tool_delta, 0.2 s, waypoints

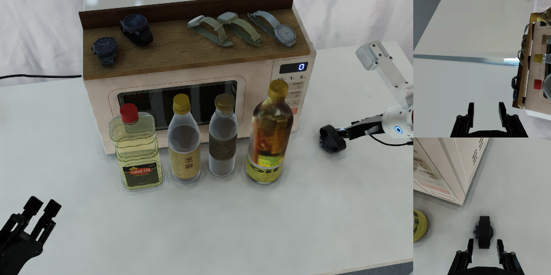R 301 741 579, -28 80 53, 90 2 44, 38. L -223 541 284, 53 -45 72, 21 89 40, 40. Camera 833, 0 80 60, 100 0 0

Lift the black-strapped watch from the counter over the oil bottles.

R495500506499498499501 L500500500500500500501
